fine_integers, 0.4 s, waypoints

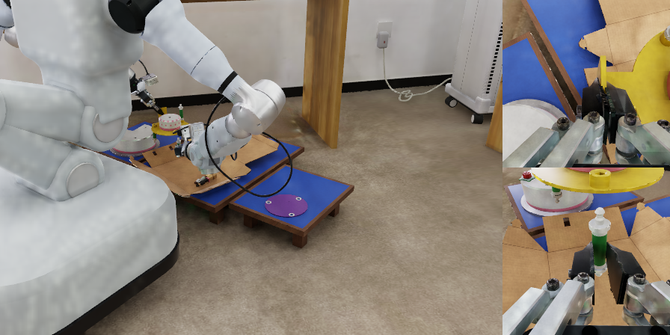R 334 17 213, 48 81 -34, 86 -51 0, 11. L 427 185 270, 54 -31 -79, -50 -87 0, 4. Camera -823 -1100 959, 73 51 -46, 58 -82 0
33373,1659,21315,-18947,-10842,-13341,1143,42710,18471,26954,27262,-7258,9438,389

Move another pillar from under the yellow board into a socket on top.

33490,1946,29639,-18270,-10535,-13949,0,42719,18489,26949,27282,-7248,9442,0
